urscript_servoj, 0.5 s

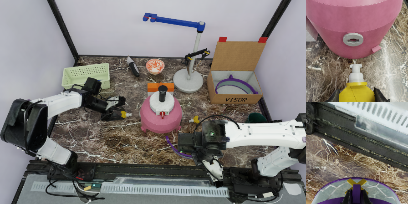R joints 88 90 73 -81 6 -114, 38 -160 130, 7 -14 -99, -32 94 -16, 10. L joints -15 86 46 -30 48 63, 248 199 96, 2 -78 -62, -100 -4 2, 42. Camera -198 36 863, 56 2 -83, 4 -100 0
servoj([1.5346, 1.5758, 1.2822, -1.4078, 0.0985, -1.9974]) # right
rq_move(227) # right
servoj([-0.2628, 1.4985, 0.8002, -0.5218, 0.8352, 1.1018]) # left
rq_move(139) # left

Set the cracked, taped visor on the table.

servoj([1.3904, 1.3551, 1.0417, -1.3375, 0.0489, -1.9022]) # right
rq_move(255) # right
servoj([-0.2628, 1.4985, 0.7998, -0.5218, 0.8313, 1.1018]) # left
rq_move(167) # left
